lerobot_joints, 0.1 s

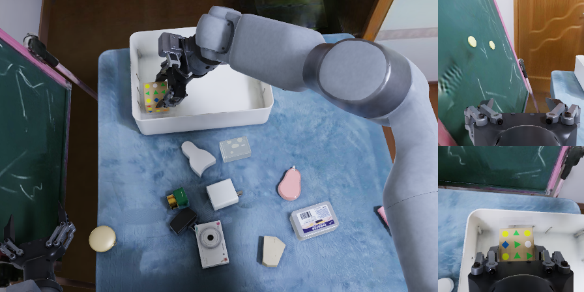R joints -151 -73 75 44 77 -9 -41, 716 -102 62, 31 42 -85, 93 -33 17, 56. L joints 77 -74 -30 -115 -14 25 -1, 535 219 132, 94 -13 -30, -14 -99 0, 90. Camera 127 22 1016, 39 -19 -90, -44 -90 0
{"right_j1.pos": -151.0, "right_j2.pos": -72.5, "right_j3.pos": 74.8, "right_j4.pos": 44.1, "right_j5.pos": 77.0, "right_j6.pos": -8.6, "right_j7.pos": -40.9, "right_grip.pos": 62, "left_j1.pos": 76.8, "left_j2.pos": -74.1, "left_j3.pos": -29.5, "left_j4.pos": -115.1, "left_j5.pos": -14.5, "left_j6.pos": 25.4, "left_j7.pos": -1.3, "left_grip.pos": 100}

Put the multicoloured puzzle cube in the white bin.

{"right_j1.pos": -152.2, "right_j2.pos": -73.4, "right_j3.pos": 75.0, "right_j4.pos": 42.4, "right_j5.pos": 77.1, "right_j6.pos": -8.1, "right_j7.pos": -41.2, "right_grip.pos": 17, "left_j1.pos": 76.8, "left_j2.pos": -74.1, "left_j3.pos": -29.5, "left_j4.pos": -115.1, "left_j5.pos": -14.5, "left_j6.pos": 25.4, "left_j7.pos": -1.3, "left_grip.pos": 100}
